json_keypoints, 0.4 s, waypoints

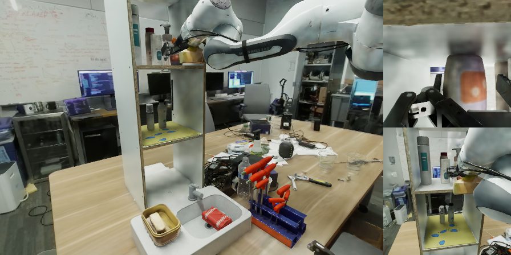R 852 -14 645, 90 -7 -42, 8 100 0, 67. Camera 73 432 596, 79 -55 -28, -57 -82 0
{"arm": {"points": [743.8, -4.9, 695.7, 848.6, -57.2, 645.1, 855.9, 29.6, 645.3]}}

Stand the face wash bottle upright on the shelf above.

{"arm": {"points": [721.8, -3.4, 715.5, 826.4, -56.0, 664.7, 834.0, 30.4, 665.0]}}
